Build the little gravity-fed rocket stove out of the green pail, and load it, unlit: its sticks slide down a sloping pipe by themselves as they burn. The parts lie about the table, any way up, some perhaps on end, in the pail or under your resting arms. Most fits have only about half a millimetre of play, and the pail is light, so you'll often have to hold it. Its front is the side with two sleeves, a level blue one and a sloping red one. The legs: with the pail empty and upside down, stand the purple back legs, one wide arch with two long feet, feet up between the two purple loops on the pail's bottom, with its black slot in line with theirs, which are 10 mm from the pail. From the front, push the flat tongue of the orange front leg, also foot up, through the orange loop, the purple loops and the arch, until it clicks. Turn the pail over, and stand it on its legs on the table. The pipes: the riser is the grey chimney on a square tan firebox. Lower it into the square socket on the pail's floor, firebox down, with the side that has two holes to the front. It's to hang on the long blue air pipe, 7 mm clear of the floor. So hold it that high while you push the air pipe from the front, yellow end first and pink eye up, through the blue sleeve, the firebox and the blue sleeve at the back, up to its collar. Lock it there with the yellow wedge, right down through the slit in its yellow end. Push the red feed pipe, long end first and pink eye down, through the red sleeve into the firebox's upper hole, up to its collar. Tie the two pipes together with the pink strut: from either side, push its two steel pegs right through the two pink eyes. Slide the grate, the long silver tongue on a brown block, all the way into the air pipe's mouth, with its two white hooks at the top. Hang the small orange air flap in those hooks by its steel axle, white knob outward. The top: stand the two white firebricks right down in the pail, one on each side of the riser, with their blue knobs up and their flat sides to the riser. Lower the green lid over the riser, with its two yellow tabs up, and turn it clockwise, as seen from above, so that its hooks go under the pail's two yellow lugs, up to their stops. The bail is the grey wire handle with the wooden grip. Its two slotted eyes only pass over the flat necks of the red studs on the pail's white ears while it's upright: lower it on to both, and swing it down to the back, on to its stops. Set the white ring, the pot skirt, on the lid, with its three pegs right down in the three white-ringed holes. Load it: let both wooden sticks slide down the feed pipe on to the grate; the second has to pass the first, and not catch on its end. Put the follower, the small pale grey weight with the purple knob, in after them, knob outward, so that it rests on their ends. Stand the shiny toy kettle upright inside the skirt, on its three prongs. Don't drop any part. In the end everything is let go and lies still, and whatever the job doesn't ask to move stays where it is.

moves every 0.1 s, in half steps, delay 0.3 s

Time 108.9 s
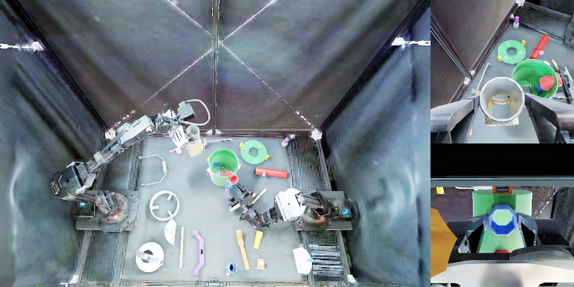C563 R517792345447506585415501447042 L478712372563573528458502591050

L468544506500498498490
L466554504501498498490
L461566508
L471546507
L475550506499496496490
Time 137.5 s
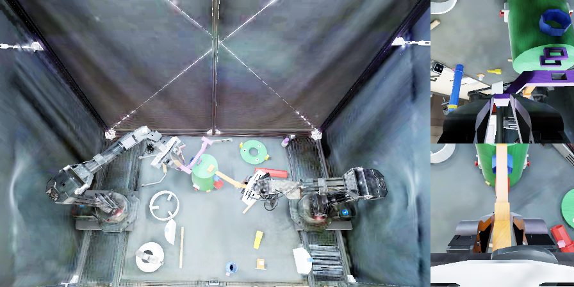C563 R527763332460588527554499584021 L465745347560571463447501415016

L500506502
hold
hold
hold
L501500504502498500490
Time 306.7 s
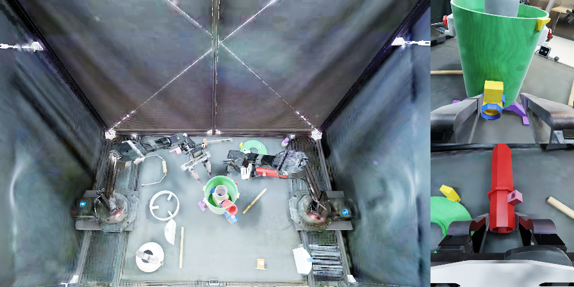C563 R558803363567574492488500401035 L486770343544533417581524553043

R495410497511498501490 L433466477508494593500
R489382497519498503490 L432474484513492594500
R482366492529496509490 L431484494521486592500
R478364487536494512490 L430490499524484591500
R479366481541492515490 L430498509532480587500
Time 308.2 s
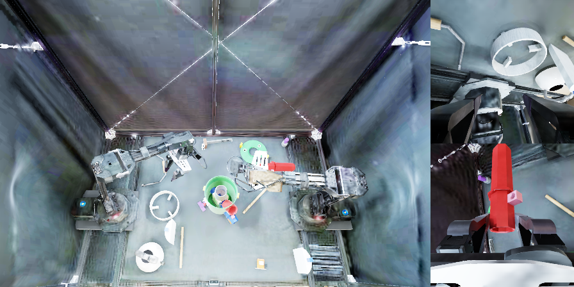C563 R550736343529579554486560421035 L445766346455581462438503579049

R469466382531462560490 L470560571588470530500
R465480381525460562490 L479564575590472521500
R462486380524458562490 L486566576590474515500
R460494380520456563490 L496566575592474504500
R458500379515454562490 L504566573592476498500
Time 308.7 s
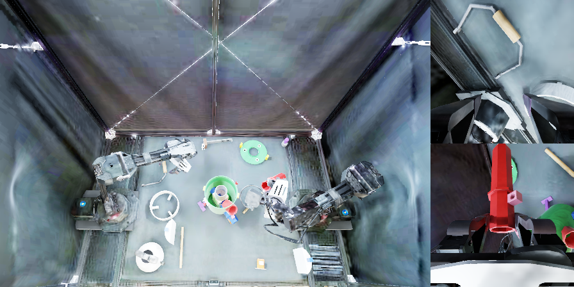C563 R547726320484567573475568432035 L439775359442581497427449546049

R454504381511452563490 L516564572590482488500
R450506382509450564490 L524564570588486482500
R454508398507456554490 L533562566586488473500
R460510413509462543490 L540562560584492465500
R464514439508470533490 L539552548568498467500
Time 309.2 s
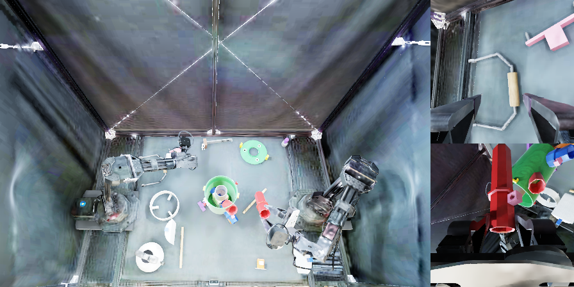C563 R539724292429536561465557426035 L442788376442570543419445480049

R466520455506476525490 L536546537553502473500
R473520474506486515490 L529536528540504478500
R479522489506492507490 L524534521532504480500
R484518496507498502490 L514528515524506488500
R488512495506500501490 L509524510517506494500
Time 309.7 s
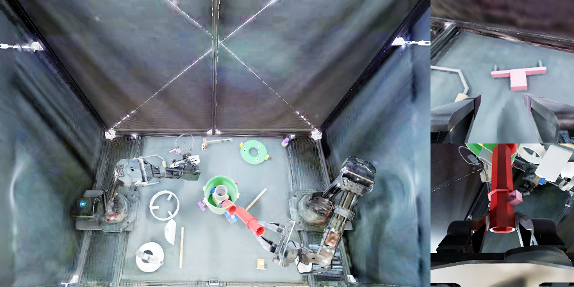C563 R533726281412516544468548418035 L452796385457555571411489455049

R492508492506500501490 L499520506509506502500
R492508492506498501490 L493516504503504505500
R492508492506498501490 L490514502502504508500
R492506492506500501490 L490514500500504508500
R492504492 L490514502500502508500
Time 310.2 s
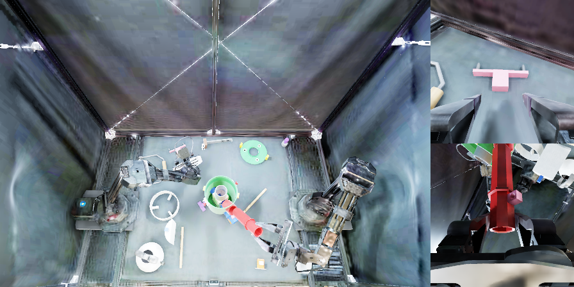C563 R532728281411516543469548418035 L456798387463551578411504455049

R492506492506500501490 L490514502500502508500
R492506492 L490514500500502508500
R492506492 L490514502500502508500
R492504492 L490514502502502508500
R492504492 L490514502502504508500
R492504492 L490512502501502506500
R492504492 L492512502499504506500
R492504492 L490514502500504508500
R495504495 L490512502500502508500
R497502497 L490512502500502508500
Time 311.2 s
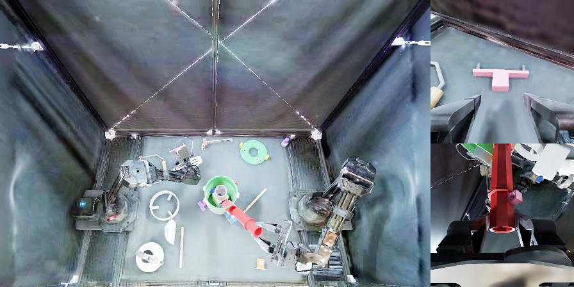C563 R532728281411515543469549418035 L456798387463551578411504455049

L490512502500502508500
L492512502500504508500
L492512502500504508500
L492512502499504506500
L492512502499504506500
L490512502500502508500
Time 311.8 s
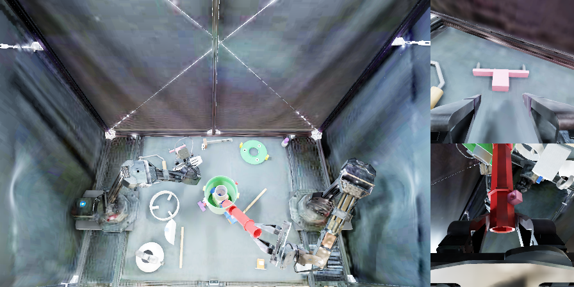C563 R531729281411514543469550419035 L456798387463551578411504455049

L490510502502502508500
L490510502502502508500
L492512502500504508500
L492512502499504506500
R495508505 L492512502499504506500
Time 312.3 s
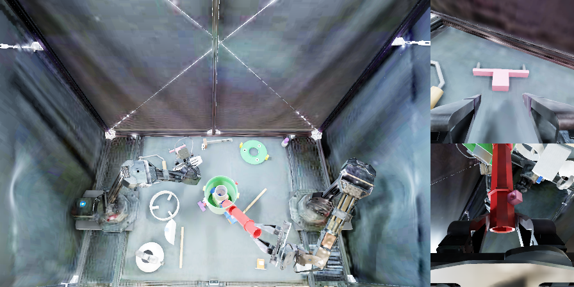C563 R531729281411514543469551420035 L455798387463551578411504455049

R490514511 L490512502500502508500
R488520517 L490512502502502508500
R493520514 L491510504502502508500
R495518512 L492512502500504508500
R496518509 L490512502500504508500
R496518509 L492512502499504506500
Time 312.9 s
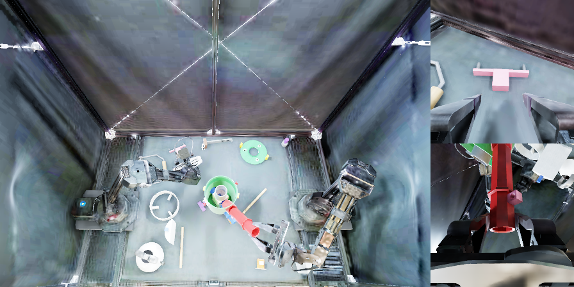C563 R529730282411514543468549419035 L455798387463551578411504455049

R497518511 L492512502499504506500
R495518514 L490512502500502508500
R494520516 L490510502502502508500
R496520517 L491510504502502508500
R498520517 L493510504500504508500
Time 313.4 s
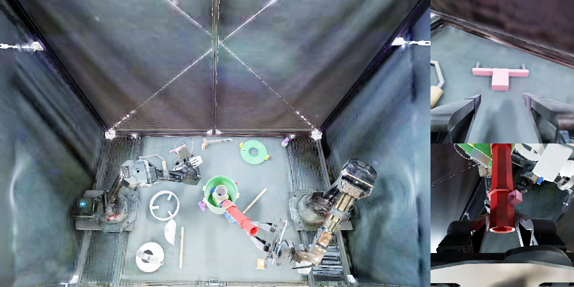C563 R528731283410513543469549419035 L456798387463551578411504455049

R499518515 L493510504500504508500
R502512508 L493510504501504506500
R502510508 L493510504501504506500
R502510508 L490512502500504508500
R502510508 L490512502500502508500
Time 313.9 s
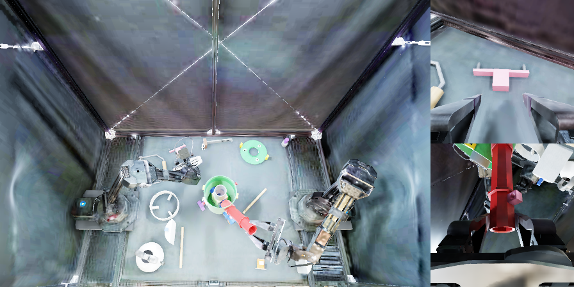C563 R527733284410513542469549419035 L456798387463551578411504455049

R502510508 L490512502502502508500
R502510508 L490512502501502506500
R501508506 L490512502499502506500
R501506506 L490512502500504508500
R501506504 L490512502500504508500
R501502504 L490512502500502508500
L490512502500502508500
L492512502499504506500
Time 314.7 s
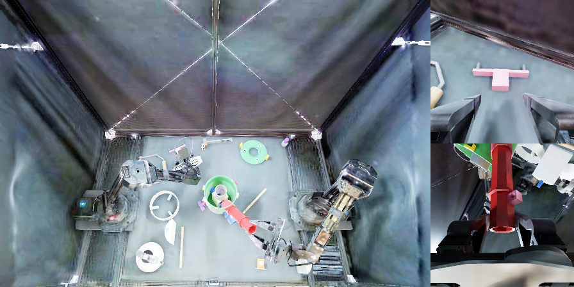C563 R528734285411514543469550419035 L456798387463551578411504455049

R488520517 L490512502500504508500
R477536530500504500490 L490512502500502508500
R478532528 L490512502502502508500
R481530525 L490510502502502508500
R485528522 L492512502500504508500
R485526522 L492512502500504508500
R488522517 L492512502499504506500
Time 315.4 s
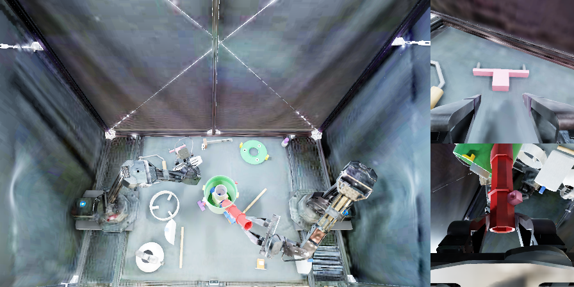C563 R524739289412514545468550420035 L455798387463551578411504455049

R489516515 L492512502499504506500
R492512510 L490512502500504508500
R492510510 L490512502502502508500
R492512510 L490512502502502508500
R492512510 L490510502500504508500
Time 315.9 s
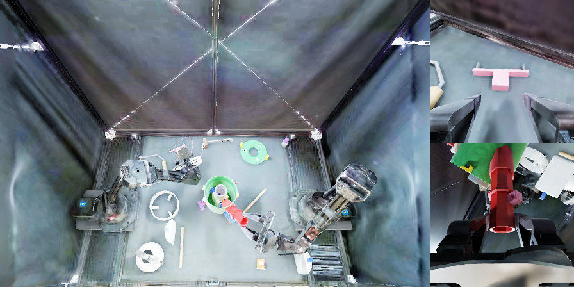C563 R522744293412515544468550420035 L456798387463551578411504455049

R492512510 L492512502500504508500
R495506505 L490512502500504508500
L492512502499504506500
L490512502500504508500
L490512502502502508500
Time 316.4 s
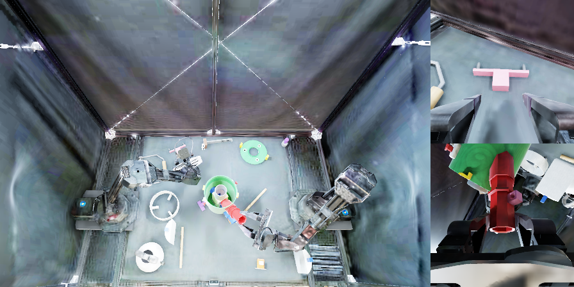C563 R520747295412515545468550420035 L455798387463551578411504455049

L490512502502502508500
L490510502500504508500
L492512502500504508500
L490512502500504508500
L492512502499504506500
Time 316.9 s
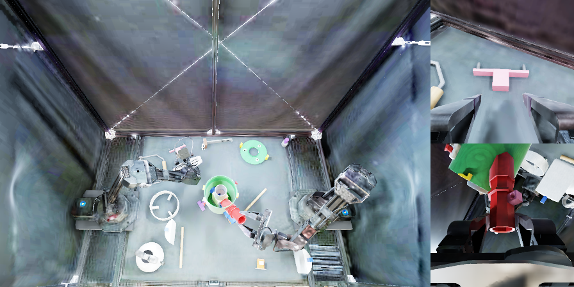C563 R520747295412514544468550420035 L456798387463551578411504455049

L490512502500504508500
L490512502502502508500
L490512502502502508500
L490510502500504508500
L492512502500504508500
L490512502500504508500
R498506507 L492512502499504506500
R495512512 L490512502500504508500
R491512515 L490512502502502508500
R493512512 L490512502502502508500
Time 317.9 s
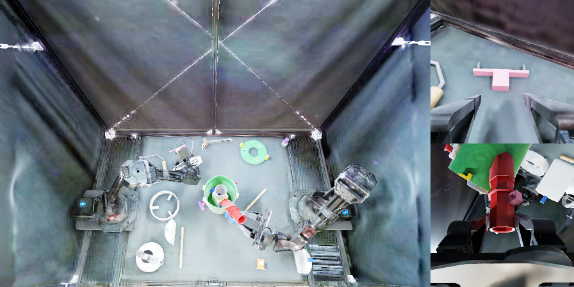C563 R520747295412514544468550420035 L456798387463551578411504455049

R493512512 L490510502500504508500
R493512512 L492512502500504508500
R493512514 L490512502500504508500
R495508512 L492512502499504506500
R498504507 L490512502500504508500
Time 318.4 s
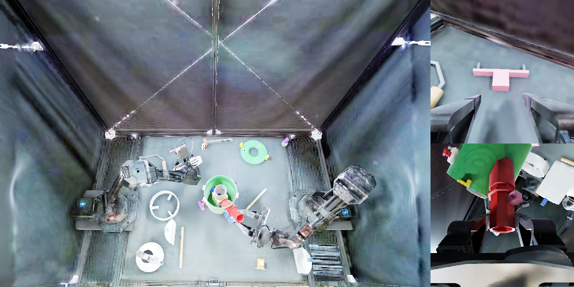C563 R519749298411514544468550420035 L455798387463551578411504455049

R499502504 L490512502502502508500
L490512502502502508500
L490510502500504508500
L492512502500504508500
L490512502500504508500
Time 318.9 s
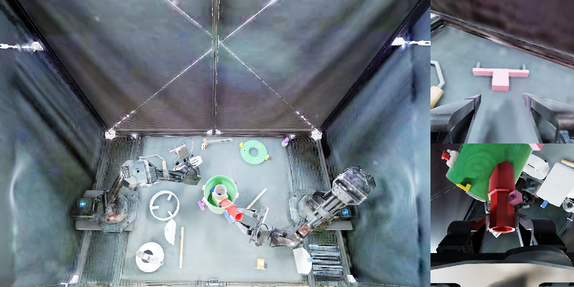C563 R518750299411514544468550420035 L455798387463551578411504455049

L492512502499504506500
L490512502500504508500
L490512502502502508500
L490512502502502508500
L490510502500504508500
L492512502500504508500
L490512502500504508500
L492512502499504506500
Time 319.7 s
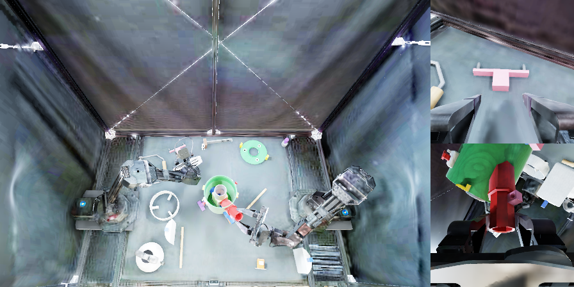C563 R518750299411514544468550420035 L456798387463551578411504455049

L490512502500504508500
L490512502502502508500
L490512502502502508500
L490510502500504508500
L492512502500504508500
L490512502500504508500
L485522514500504508500
L476532527501506512500
L477530522501504512500
L471530526500502510500
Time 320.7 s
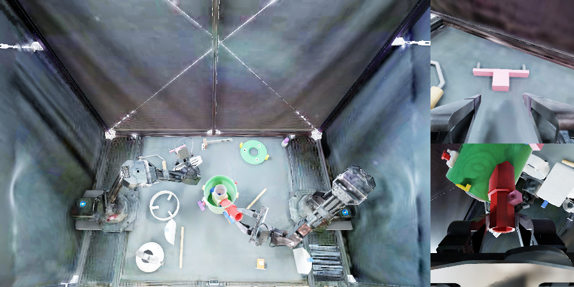C563 R518750299411514544468550420035 L456798387464551578410504456049

L474530527500502510500
L472530528500502510500
L474526521500502510500
L475522516500502508500
L479522515500502508500
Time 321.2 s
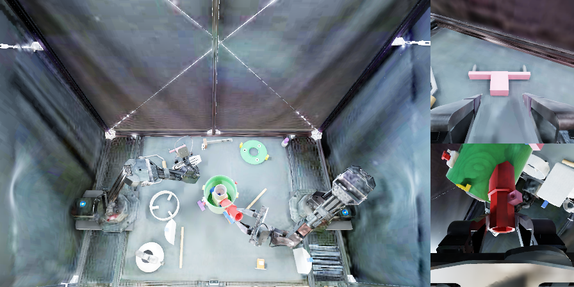C563 R518750299411514544468550420035 L454801391464550579410502457049

L478522520500502508500
L476524520500502508500
L476524520500502508500
L477524516500500508500
L478520512500500508500
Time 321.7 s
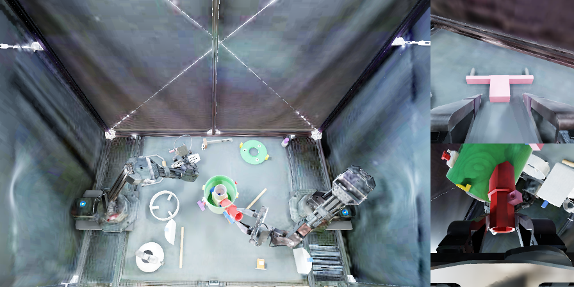C563 R518750299411514544468550420035 L452803394464549579409501458049

L481516507499502506500
L484514504499502506500
L484514504499502506500
L484514504499500506500
L484514504499500506500
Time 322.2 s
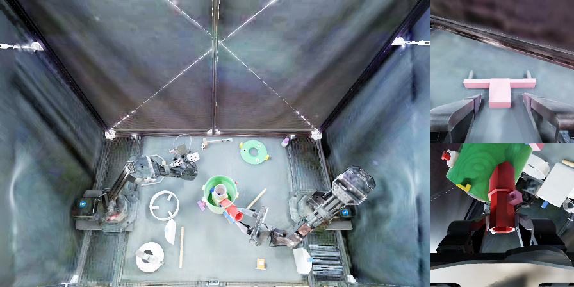C563 R518750299411514544468550420035 L451805396464549579409501458049

L484514504499500506500
L484514504499500506500
L484514504499500506500
L486514501499500506500
L486512501
L490510500
L490510500
L490510500
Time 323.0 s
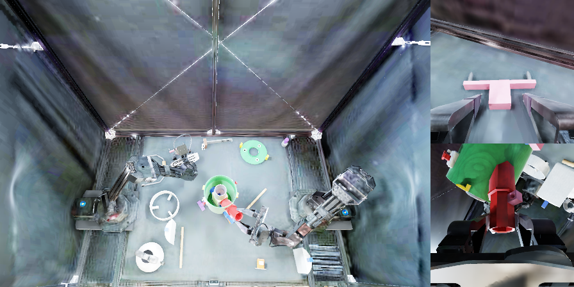C563 R518750299411514544468550420035 L451805396463547580409500459049

L490510500
L490510500
L490510500
L490510500
L490510500
L490510500
L490510500
L490510500496498501460
L492510500496498501460
L496510499498500499464
L501510498498502499476
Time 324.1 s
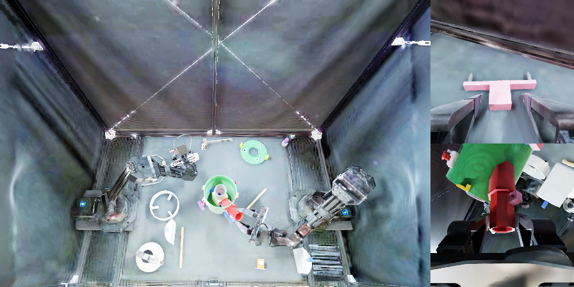C563 R518750299411514544468550420035 L450805396463546580409499458037

L501510498498500499476
L503510497498500499476
L503510497
L501510496
L501510496
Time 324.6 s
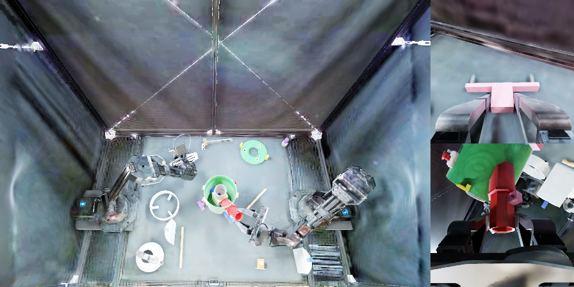C563 R518750299411514544468550420035 L449805397462546580409499458025

L501510496
L501510496
L501510496
L501510496
L503508497
L503508497
L503510495
L501510496
L503510495
L501510496
L503510495
L503486495
L502464493496502499490
L505432470497514511490
L514400447499528521490
L526388423501540531490
L534390405503546536490
L533396399503548538490
L528396398505546538490
L527398399507544537490
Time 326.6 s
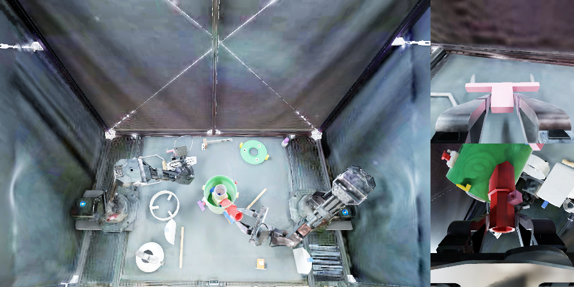C563 R518750299411514544468550420035 L449792388467544583406481472025

L527400399507542537490
L526402397509542537490
L526404395511540536490
L525406393512538534490
L523408393512536534490
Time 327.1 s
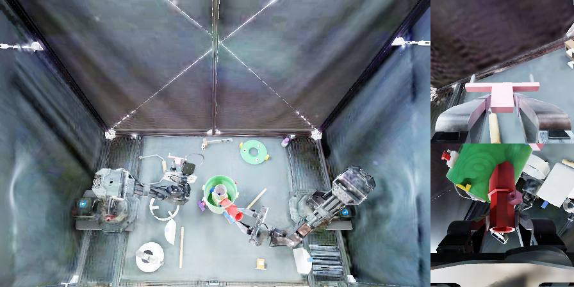C563 R518750299411514544468550420035 L455771364485533593415448505025

L527408390512534532490
L529408390513534528490
L533412385515532527490
L535414382515532527490
L540424379517532527490
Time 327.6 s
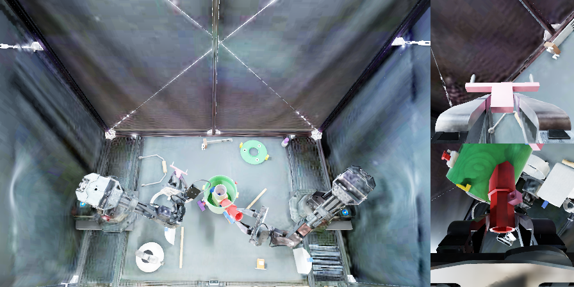C563 R518750299411514544468550420035 L458756344500523597437424518025

L546438375519532526490
L553458372519530526490
L557472373521528526490
L566492377521528526490
L572508381522526523490
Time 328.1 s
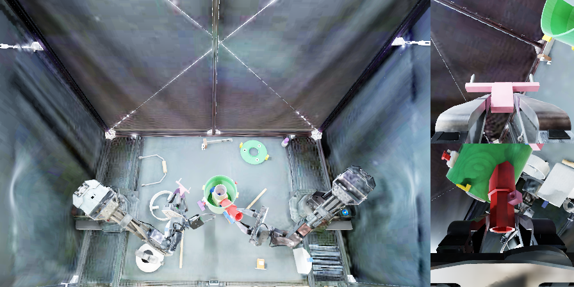C563 R518750299411514544468550420035 L466744320517514598465408519025

L577526395522526521490
L582538406522526521490
L587554427522524521490
L592564446524524521490
L587566468523522517490
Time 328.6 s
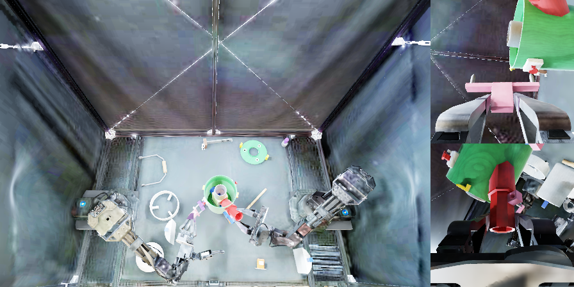C563 R518750299411514544468550420035 L480748297533503594492401506025

L583564488522520515490
L570544501516514508490
L558528502512510505490
L548510501506508501490
L541502498503508497490
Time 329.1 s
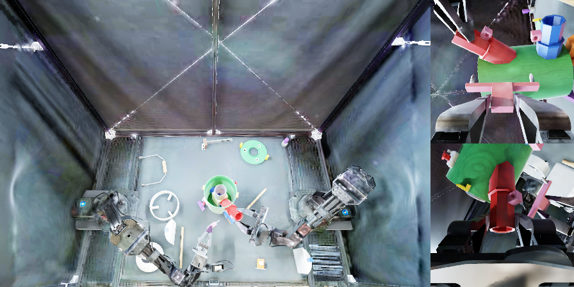C563 R518750299411514544468550420035 L498768291548494588513402486025

L533490500501506496490
L529484499499504494490
L519478495498502492490
L512476491498502492490
L509476487498502492490
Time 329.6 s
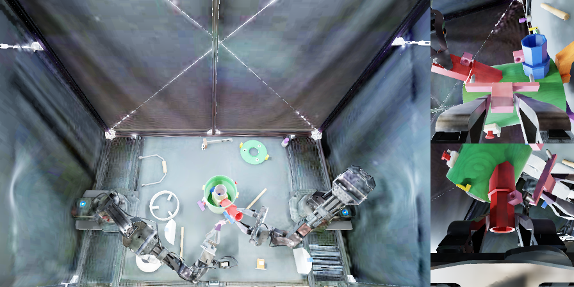C563 R518750299411514544468550420035 L505773294551492586517403481025

L507474486498504492490
L507476488498502492490
L507476488498502492490
L505476488498502492490
L505476488498502492490
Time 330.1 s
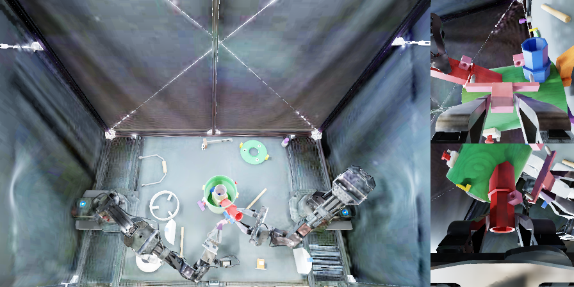C563 R518750299411514544468550420035 L506774294551492586516403481025

L505476488498502492490
L505476488498502492490
L505476488498502492490
L505476488498502492490
L503478489499502494490
L502482493
L501488496
L501488494
L501488496
L501488496
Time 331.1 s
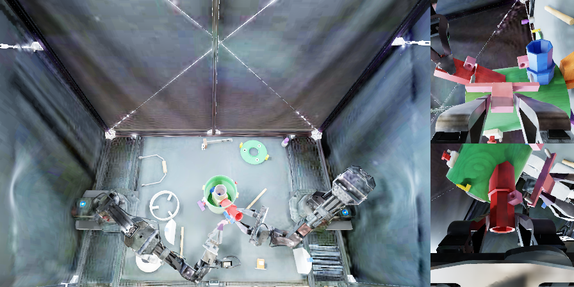C563 R518750299411514544468550420035 L507772294551491586514403481025

L501488496
L501488496
L501488496
L501490496
L499490496
L499490496
L499490496
L499490496
L499490496
L499490496
L499492496
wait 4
L505498503
L512498505500502500490
L516498506502504500490
L517498512
L513498511
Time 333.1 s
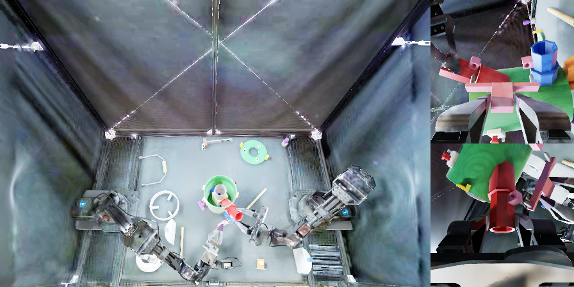C563 R518750299411514544468550420035 L507771293551491585513403481025

L507500513
L505502511
L504502509
L502502510
L502504510
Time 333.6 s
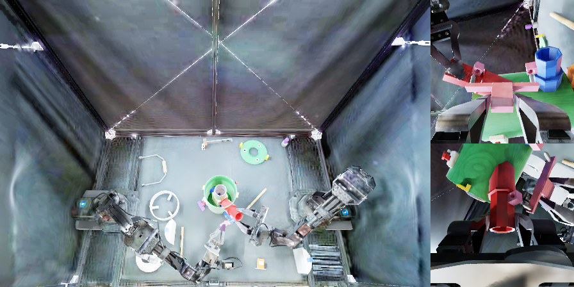C563 R518750299411514544468550420035 L509770293553490584512403481025

L502504510
L502504510
L502504510
L502504510
L502504510
L501504506
L500504502
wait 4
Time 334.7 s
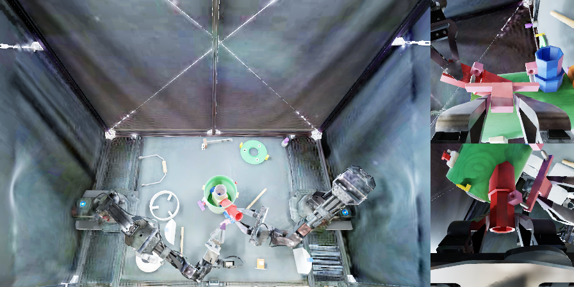C563 R518750299411514544468550420035 L510770294552490585513403481025

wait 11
L503504503
L503504503500498502490
L503502503
L503502505
L501502506
L501502504
L501500504
L501500504
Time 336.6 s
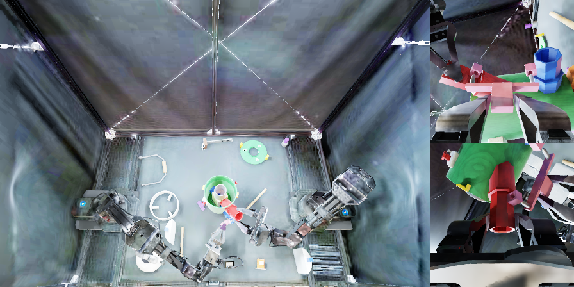C563 R518750299411514544468550420035 L510770294552490585513403481025

L501500504
L501500504
L501500504
L501500504
L499502504
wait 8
R500502498 L505500505
L512500507
R498500499 L517500512
L520498514
R497500497 L519498512
R497500497 L519500512
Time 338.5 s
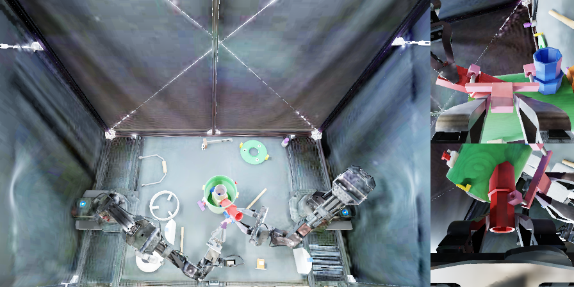C563 R518750299411514544468550420035 L511771295552491585514403481025

R497500497 L519500512
R497500495 L519500510
R495500497 L517500510
R497500497 L512500507
R497500497 L510498506
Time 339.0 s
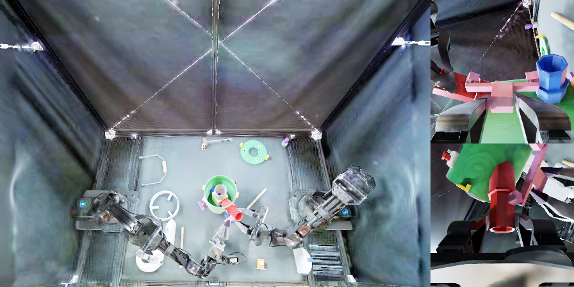C563 R518750299412514544468550420035 L515770297552490585514403481025

R497500497 L510498506
R497500497 L510498506
R497500497 L510500506
R497500497 L510500506
R497500497 L510498506
R497500497 L510498506
R497500497 L510498506
R497500497 L510498506
R497500497 L508500506
R497500497 L508500506
R497500497 L508500506
R497500497 L508500506
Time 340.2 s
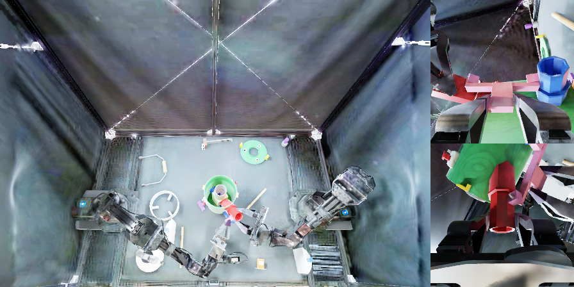C563 R518751299412514545468550420035 L515770297551490585513403481025

R497500497 L508500506
R497500497 L508498506
R497500497 L508498506
R497500497 L508498506
R497500497 L507498504
R495500497 L505500503
R495500497500498500519 L505500503500500500519
R497500497500498500519 L505500503500500500519
R497498497500498500517 L503500503500500500516
R499496494 L499496496
R498496492 L498496490
R498498492 L498496490
R498496492 L496496491
R498496492 L487498472
